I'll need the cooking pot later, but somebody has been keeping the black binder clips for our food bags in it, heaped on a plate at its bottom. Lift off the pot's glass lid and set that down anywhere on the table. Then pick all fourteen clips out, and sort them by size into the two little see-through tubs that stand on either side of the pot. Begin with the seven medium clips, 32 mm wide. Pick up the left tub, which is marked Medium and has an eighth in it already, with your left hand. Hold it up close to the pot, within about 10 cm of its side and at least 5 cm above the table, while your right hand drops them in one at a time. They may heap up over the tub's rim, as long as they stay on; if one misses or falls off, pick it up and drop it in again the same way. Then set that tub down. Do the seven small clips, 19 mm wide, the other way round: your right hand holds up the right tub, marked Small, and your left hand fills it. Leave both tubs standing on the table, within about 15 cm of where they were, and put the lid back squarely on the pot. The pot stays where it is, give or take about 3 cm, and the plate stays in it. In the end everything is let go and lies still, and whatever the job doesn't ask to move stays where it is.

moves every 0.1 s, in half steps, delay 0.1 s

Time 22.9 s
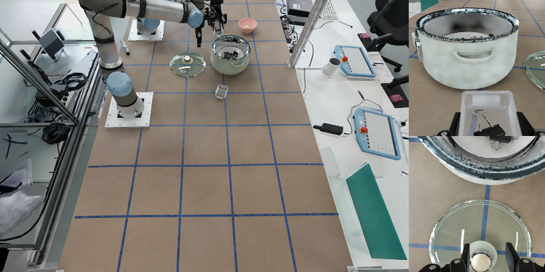C561 R497714530500600500510500401043 L529730585515547413401499483061

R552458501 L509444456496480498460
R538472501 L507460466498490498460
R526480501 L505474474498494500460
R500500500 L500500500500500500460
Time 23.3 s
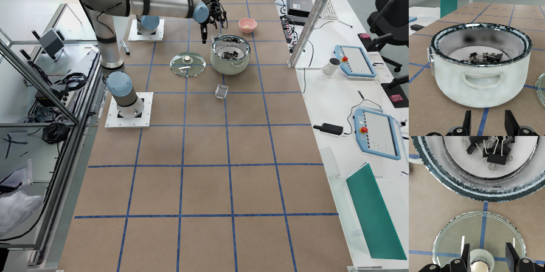C561 R504708530500600500510500401043 L531722580524546414404500473034

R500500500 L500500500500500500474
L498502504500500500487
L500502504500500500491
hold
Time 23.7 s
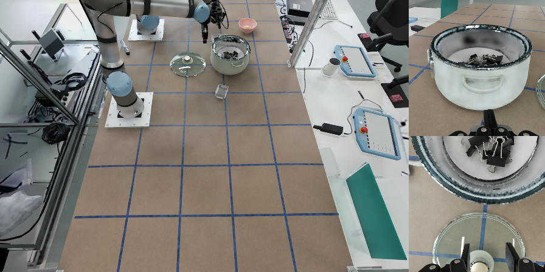C561 R504708530500600500510500401043 L531722580524546414404500473001

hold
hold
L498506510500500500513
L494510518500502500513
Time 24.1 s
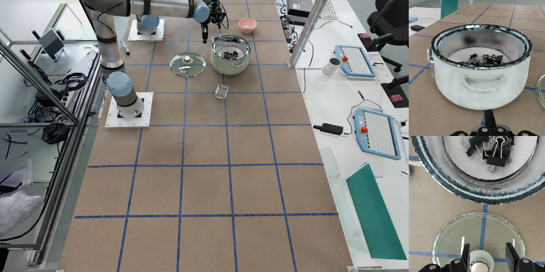C561 R504708530500600500510500401043 L531722580524546414404500473000

L493516526500504500527
L491518532500504500526
L489520536500504500528
L489522536500504500526
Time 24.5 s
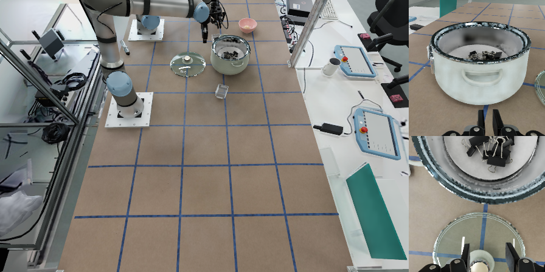C561 R504708530500600500510500401043 L530723582523546414403500474020

L487522538500506500528
L487522538500506500527
L489522538498506500528
L489522538498506500526
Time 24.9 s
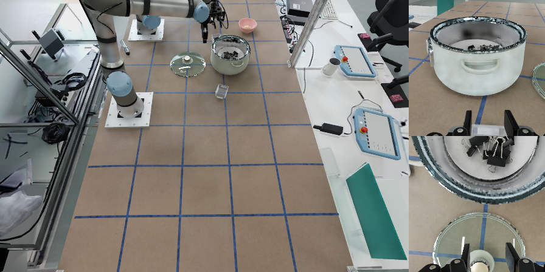C561 R504708530500600500510500401043 L529726587521546414403500476046

L489524536498504500525
L489524536500504500523
L491520528500502500512
L493520524500502500518
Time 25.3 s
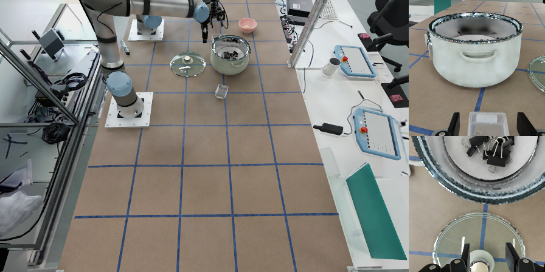C561 R504708530500600500510500401043 L527729591520545413402500478072

L493520522500502500508
L494518520500502500507
L494518520500502500510
L494518518
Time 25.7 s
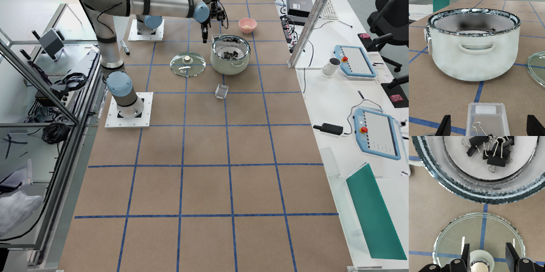C561 R504708530500600500510500401043 L526731594519545413402500479085

L494518516
L496518514
L496516512
L496516512
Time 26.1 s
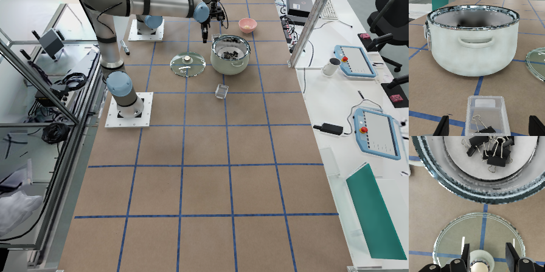C561 R504708530500600500510500401043 L526733596518545413402500479088

L496514510
L496514510
L498512508
L498512506
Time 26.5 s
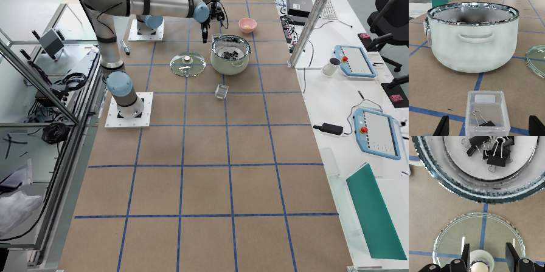C561 R504708530500600500510500401043 L526735597518545413402500479088

L498510504
L498510504
L498508504
L496508504
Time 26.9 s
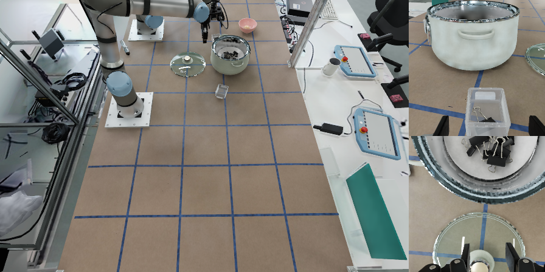C561 R504708530500600500510500401043 L525736598518545413402500479088

L496508504
L496508504
L498508504
L498508504
